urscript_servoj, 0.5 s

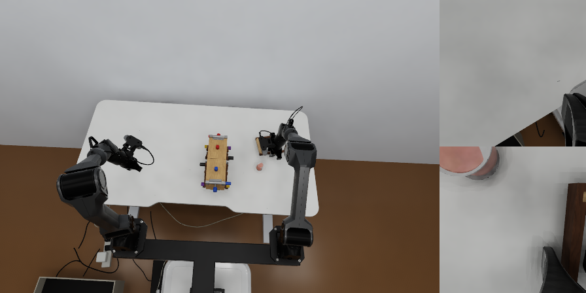R joints -2 149 -100 9 44 -111, 457 -292 15, -3 13 -99, 98 20 -1, 29. L joints 16 89 -40 -25 40 65, 268 323 192, 9 -22 -97, -50 -85 14, 0. Camera -146 -27 1200, 47 0 -89, 5 -100 2
servoj([-0.0268, 2.5953, -1.7452, 0.1561, 0.7689, -1.9364]) # right
rq_move(182) # right
servoj([0.2727, 1.5593, -0.6943, -0.4364, 0.6964, 1.1341]) # left
rq_move(255) # left

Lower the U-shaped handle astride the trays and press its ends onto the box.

servoj([-0.0268, 2.6014, -1.7569, 0.1564, 0.7710, -1.9364]) # right
rq_move(255) # right
